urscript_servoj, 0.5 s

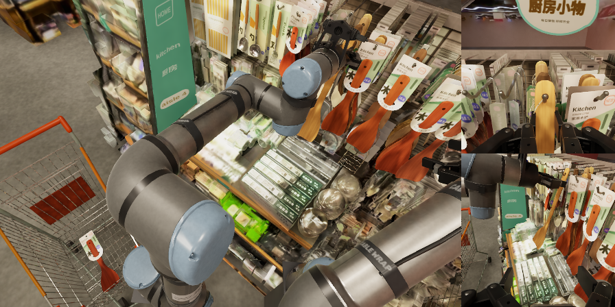R joints -147 -61 -100 -112 148 -94, 219 -415 1416, 69 49 -53, 57 -82 -1, 88. L joints -123 -102 -90 -5 88 0, 563 -278 1420, 79 -54 -28, -57 -82 0, 27. Camera -125 8 1884, 55 3 -84, 7 -100 1
servoj([-2.5625, -1.0718, -1.7374, -1.9622, 2.5794, -1.6365]) # right
rq_move(0) # right
servoj([-2.1408, -1.7813, -1.5633, -0.0834, 1.5427, 0.0039]) # left
rq_move(176) # left

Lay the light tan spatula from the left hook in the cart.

servoj([-2.1365, -1.7155, -1.5030, -0.3475, 1.5399, 0.0120]) # left
rq_move(255) # left
